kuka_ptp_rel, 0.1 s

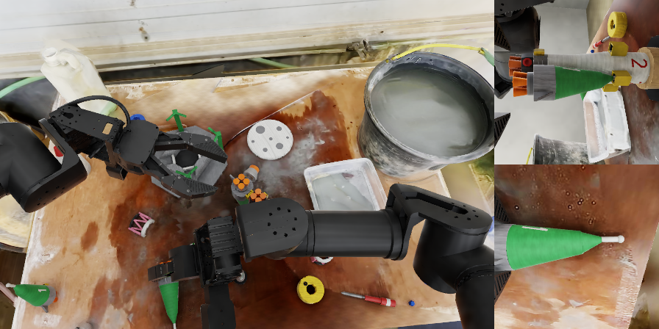R joints -54 -25 85 -109 40 -12 61, 261 161 25, 1 51 -86, -14 85 51, 42. L joints -95 57 -111 -100 -110 11 58, 398 30 228, -30 -92 -27, 95 -31 0, 58. Camera 155 -5 761, 44 -3 -90, -7 -100 0

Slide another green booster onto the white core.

R: PTP_REL {A1 3.43, A2 0.66, A3 -3.74, A4 0.50, A5 1.72, A6 -2.45, A7 2.13}
R: GRIP(0.0)
